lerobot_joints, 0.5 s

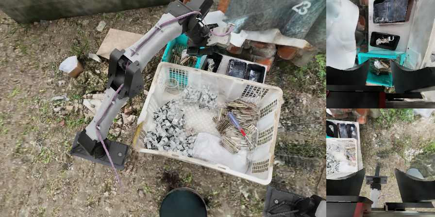R joints -11 85 111 -87 -6 -9, 276 -411 635, 48 1 -87, -1 -100 -1, 87. L joints -27 151 143 -66 24 60, 476 85 364, 5 -48 -87, -100 -2 -5, 59. Camera 53 6 1196, 18 19 -97, 27 -95 -13
{"right_j1.pos": -11.2, "right_j2.pos": 85.1, "right_j3.pos": 110.5, "right_j4.pos": -86.9, "right_j5.pos": -6.0, "right_j6.pos": -9.0, "right_grip.pos": 100, "left_j1.pos": -26.6, "left_j2.pos": 150.7, "left_j3.pos": 143.1, "left_j4.pos": -65.7, "left_j5.pos": 24.3, "left_j6.pos": 59.6, "left_grip.pos": 68}

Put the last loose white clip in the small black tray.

{"right_j1.pos": -11.2, "right_j2.pos": 85.1, "right_j3.pos": 110.5, "right_j4.pos": -86.9, "right_j5.pos": -6.0, "right_j6.pos": -9.0, "right_grip.pos": 100, "left_j1.pos": -26.6, "left_j2.pos": 149.3, "left_j3.pos": 141.4, "left_j4.pos": -64.6, "left_j5.pos": 23.9, "left_j6.pos": 60.5, "left_grip.pos": 69}
